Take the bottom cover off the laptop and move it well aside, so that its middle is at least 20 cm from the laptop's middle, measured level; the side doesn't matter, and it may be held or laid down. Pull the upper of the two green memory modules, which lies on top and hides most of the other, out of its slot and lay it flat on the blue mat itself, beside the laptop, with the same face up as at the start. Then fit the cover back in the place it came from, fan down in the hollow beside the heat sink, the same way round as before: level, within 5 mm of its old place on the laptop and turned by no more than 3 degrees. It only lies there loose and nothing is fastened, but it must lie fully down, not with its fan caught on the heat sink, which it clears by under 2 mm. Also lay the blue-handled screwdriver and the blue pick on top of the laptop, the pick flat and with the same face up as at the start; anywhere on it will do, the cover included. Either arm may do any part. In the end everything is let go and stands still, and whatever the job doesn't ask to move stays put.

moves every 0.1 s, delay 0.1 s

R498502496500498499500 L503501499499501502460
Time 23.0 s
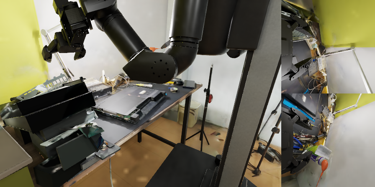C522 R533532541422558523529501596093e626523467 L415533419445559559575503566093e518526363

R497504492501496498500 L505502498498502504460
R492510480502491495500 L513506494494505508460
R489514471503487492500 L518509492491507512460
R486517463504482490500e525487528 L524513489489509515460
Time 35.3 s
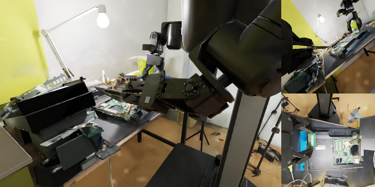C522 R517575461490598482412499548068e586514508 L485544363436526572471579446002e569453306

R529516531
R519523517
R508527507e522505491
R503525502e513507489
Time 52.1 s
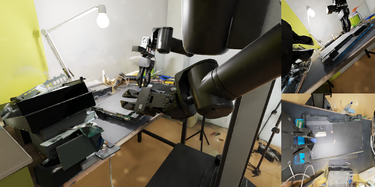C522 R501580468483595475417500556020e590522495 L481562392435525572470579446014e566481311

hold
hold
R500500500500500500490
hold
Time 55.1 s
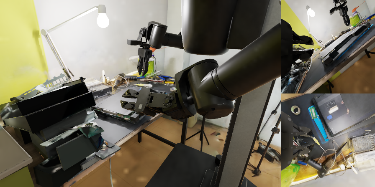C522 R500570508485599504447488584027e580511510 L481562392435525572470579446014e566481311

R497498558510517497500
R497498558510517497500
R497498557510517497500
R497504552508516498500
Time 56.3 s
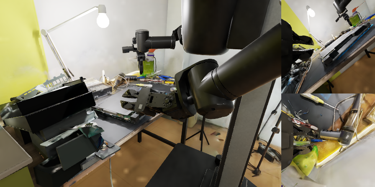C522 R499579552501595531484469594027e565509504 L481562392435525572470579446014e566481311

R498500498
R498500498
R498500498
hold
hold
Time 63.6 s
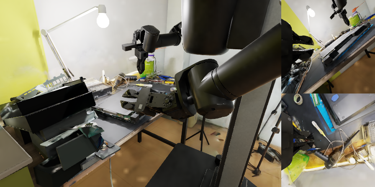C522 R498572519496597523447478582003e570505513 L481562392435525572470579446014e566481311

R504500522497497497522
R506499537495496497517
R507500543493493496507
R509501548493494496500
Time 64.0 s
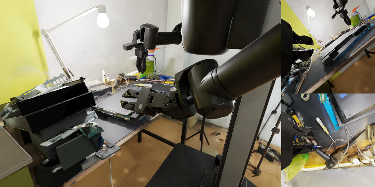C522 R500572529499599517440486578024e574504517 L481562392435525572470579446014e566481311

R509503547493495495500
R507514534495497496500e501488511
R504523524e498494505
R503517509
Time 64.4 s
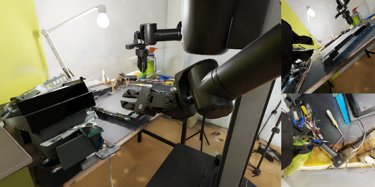C522 R502577545503600509434495575026e578500522 L481562392435525572470579446014e566481311

R502506502
R499500498
hold
hold
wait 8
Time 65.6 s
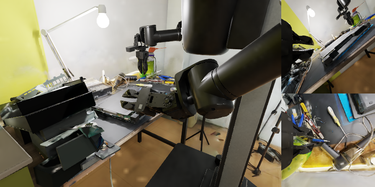C522 R503579546504600509434496575026e577500522 L481562392435525572470579446014e566481311

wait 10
R499508500499503500500
R499515500499506500500
R500518500499506500500
R502518500499504500500
R502515500
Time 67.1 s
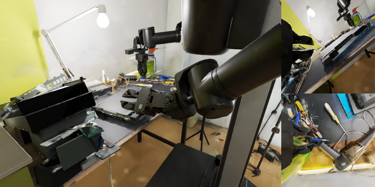C522 R502584546504600508438496579026e575501520 L481562392435525572470579446014e566481311

R502512500
R501509500
R501507500
R501504500
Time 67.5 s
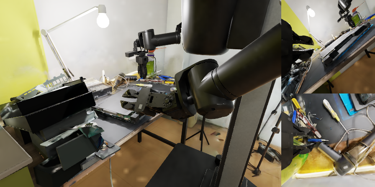C522 R503588546505600508439496579026e574502518 L481562392435525572470579446014e566481311

R501502500
hold
hold
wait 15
R501501500500500500482
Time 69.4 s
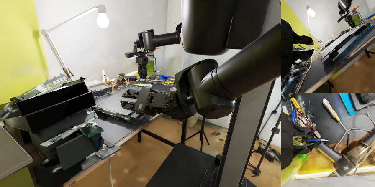C522 R503589546504600507439497579026e574503518 L481562392435525572470579446014e566481311

R501502500500500500482
R500501500500500500487
R499500500501500500492
R499500500501500500492
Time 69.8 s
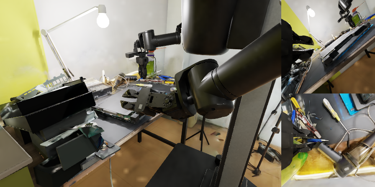C522 R503589546505600507439497580016e575503518 L481562392435525572470579446014e566481311

R499500500501500500492
hold
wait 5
R500488499
R501476498
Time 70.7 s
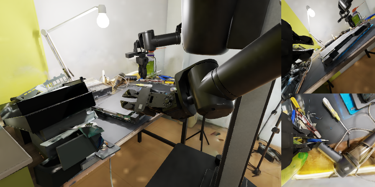C522 R503589546505600508440497580016e575502518 L481562392435525572470579446014e566481311

R500465500
R500461499500499500490
R498469481500495501490
R497478465500491501490
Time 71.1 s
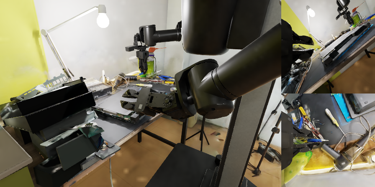C522 R504577543505600508439497579016e577500522 L481562392435525572470579446014e566481311

R497491450498488500490
R497497448498488500490e498496502
R497500445498488500490e494496501
R497497446499486501490
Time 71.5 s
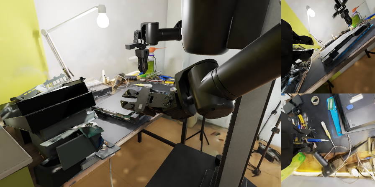C522 R503573521504600506426499567016e577499522 L481562392435525572470579446014e566481311

R496498445499486501490
R496499444498487500490
R496498444498487500490e481498493
R496497445498487501490e479495493
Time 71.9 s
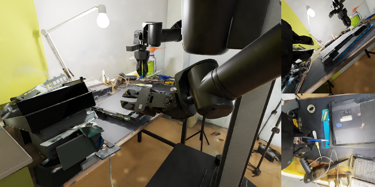C522 R502573501502600505416499554016e573500519 L481562392435525572470579446014e566481311

R495497446499487501490
R496498445498487500490
R496498445498487500490
R496498446499487500490
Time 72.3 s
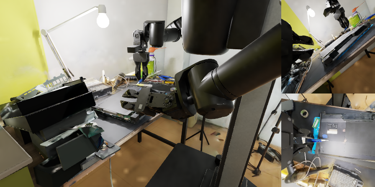C522 R500573479501600503408500538016e564500514 L481562392435525572470579446014e566481311

R496498445499487500490e473497480
R496499446498488500490e473496478
R496501452499489501490
R497505456499490500490
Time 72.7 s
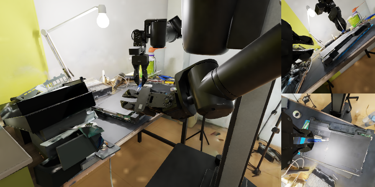C522 R499573456500600501402500521016e555500505 L481562392435525572470579446014e566481311

R498512475499494500490
R500518492
R502515501
R501509501
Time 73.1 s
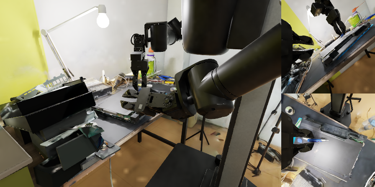C522 R498579447500600500401500513016e553503499 L481562392435525572470579446014e566481311

R499503502
hold
hold
hold
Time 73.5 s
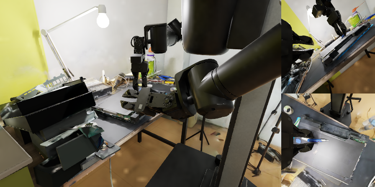C522 R498580447500600500401500513016e554504499 L481562392435525572470579446014e566481311

hold
hold
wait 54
R500500500500500500526
R500500500500500500526
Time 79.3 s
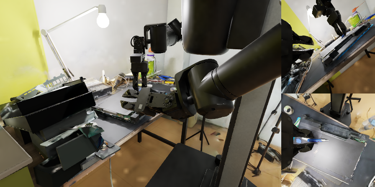C522 R498580447500600500401500514017e554504499 L481562392435525572470579446014e566481311

R500500500500500500521
R500500500500500500508
hold
hold
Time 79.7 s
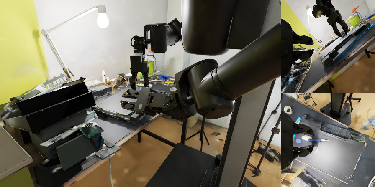C522 R498580447500600500401500514039e554504499 L481562392435525572470579446014e566481311

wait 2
R500492500
R500483500
R501474503
R503469505499500501500
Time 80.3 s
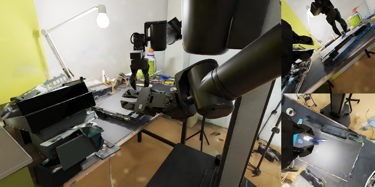C522 R499575447501600499401501514040e553502501 L481562392435525572470579446014e566481311

R506470512496500502500
R509473517494500502500
R506485512496500501500e509490521
R501495503e500492508
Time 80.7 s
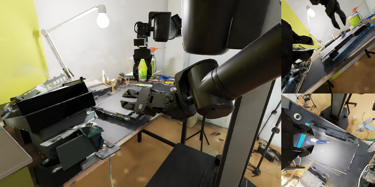C522 R502564452499600494401500514040e555498509 L481562392435525572470579446014e566481311

hold
hold
hold
hold
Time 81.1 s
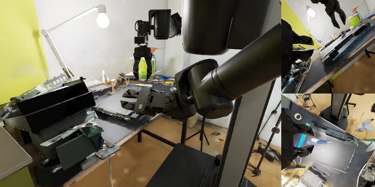C522 R501563452499600493401500514040e555496510 L481562392435525572470579446014e566481311

hold
hold
hold
hold
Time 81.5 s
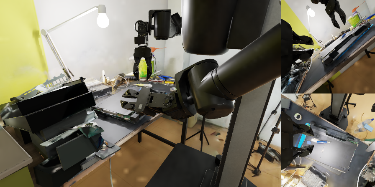C522 R501563452499600493401500514040e555496510 L481562392435525572470579446014e566481311

hold
hold
hold
hold
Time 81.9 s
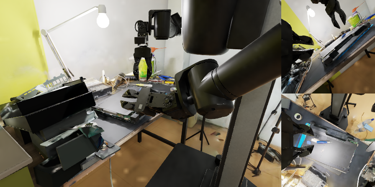C522 R502563452499600493401500514040e555496510 L481562392435525572470579446014e566481311

hold
hold
hold
hold
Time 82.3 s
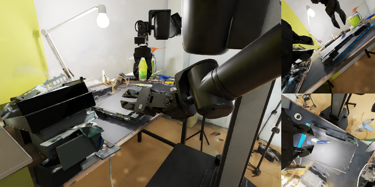C522 R502563452499600493401500514040e555496510 L481562392435525572470579446014e566481311

done
